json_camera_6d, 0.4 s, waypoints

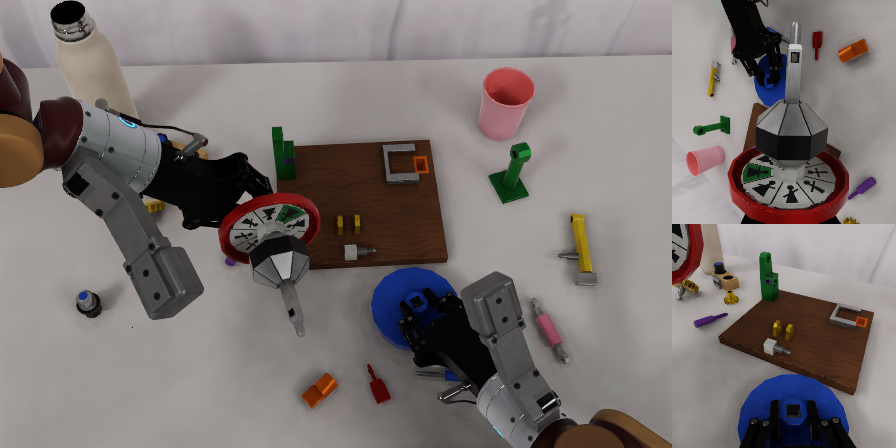R 91 89 801, -47 -49 73, 86 -44 26, 24. L -76 -15 711, 63 25 73, -71 56 42, 20. Camera 774, 0 -51 -86
{"right": {"position": [0.091, 0.089, 0.801], "rotation": [-0.197, -0.755, -0.626, 0.858, -0.442, 0.263], "gripper": 0.024}, "left": {"position": [-0.076, -0.015, 0.711], "rotation": [0.305, 0.788, -0.534, -0.712, 0.561, 0.422], "gripper": 0.020}}

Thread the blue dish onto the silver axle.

{"right": {"position": [0.100, 0.078, 0.788], "rotation": [-0.231, -0.735, -0.637, 0.845, -0.477, 0.243], "gripper": 0.000}, "left": {"position": [-0.026, -0.023, 0.714], "rotation": [0.280, 0.809, -0.518, -0.725, 0.531, 0.438], "gripper": 0.000}}
